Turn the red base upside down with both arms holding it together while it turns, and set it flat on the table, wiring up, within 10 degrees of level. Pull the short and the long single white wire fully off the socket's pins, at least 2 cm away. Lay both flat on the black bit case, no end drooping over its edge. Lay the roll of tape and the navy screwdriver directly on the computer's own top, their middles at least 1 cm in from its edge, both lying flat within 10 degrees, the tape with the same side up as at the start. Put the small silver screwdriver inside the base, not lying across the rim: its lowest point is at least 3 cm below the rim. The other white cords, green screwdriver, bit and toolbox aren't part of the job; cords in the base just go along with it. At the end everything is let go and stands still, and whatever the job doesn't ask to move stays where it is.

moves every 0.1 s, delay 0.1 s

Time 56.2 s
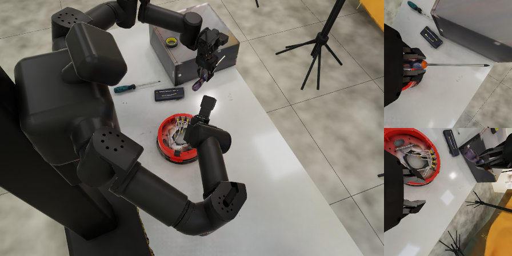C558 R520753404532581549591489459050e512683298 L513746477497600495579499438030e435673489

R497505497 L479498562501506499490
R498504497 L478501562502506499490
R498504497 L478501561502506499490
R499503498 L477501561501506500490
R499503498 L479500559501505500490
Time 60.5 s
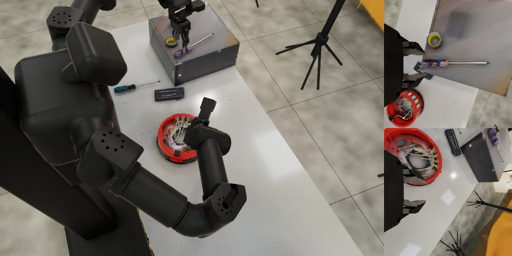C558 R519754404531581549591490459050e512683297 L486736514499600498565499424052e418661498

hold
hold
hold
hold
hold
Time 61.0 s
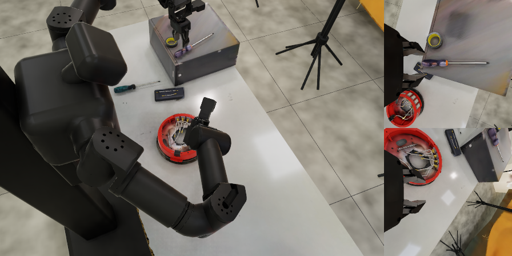C558 R519754403531581549591490459050e512683297 L486736514499600498565499424052e418661498

hold
hold
hold
hold
hold
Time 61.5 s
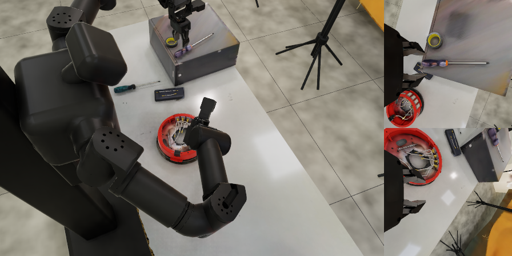C558 R519754403531581549591490459050e512683297 L486736514499600498565499424052e418661498

done
